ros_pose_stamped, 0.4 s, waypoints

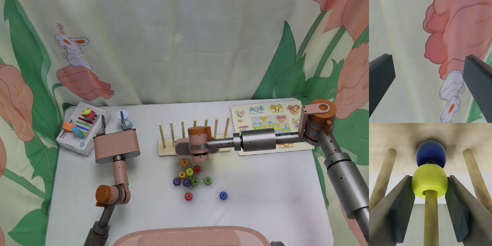R 507 -35 62, 57 2 -82, -3 100 1, 27. L 557 253 175, 98 18 0, -18 98 0, 59. Camera -8 -2 1171, 47 0 -88, -4 -100 -2
right_pose: {position: {x: 0.5066, y: -0.0351, z: 0.0624}, orientation: {x: -0.012, y: 0.954, z: 0.007, w: 0.300}}
right_gripper: {position: 0.0269}
left_pose: {position: {x: 0.5570, y: 0.2529, z: 0.1752}, orientation: {x: -0.063, y: 0.704, z: 0.064, w: 0.704}}
left_gripper: {position: 0.0594}

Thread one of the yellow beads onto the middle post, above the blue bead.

right_pose: {position: {x: 0.5066, y: -0.0351, z: 0.0544}, orientation: {x: -0.013, y: 0.954, z: 0.009, w: 0.299}}
right_gripper: {position: 0.0419}
left_pose: {position: {x: 0.5561, y: 0.2504, z: 0.1724}, orientation: {x: -0.064, y: 0.705, z: 0.062, w: 0.704}}
left_gripper: {position: 0.0598}
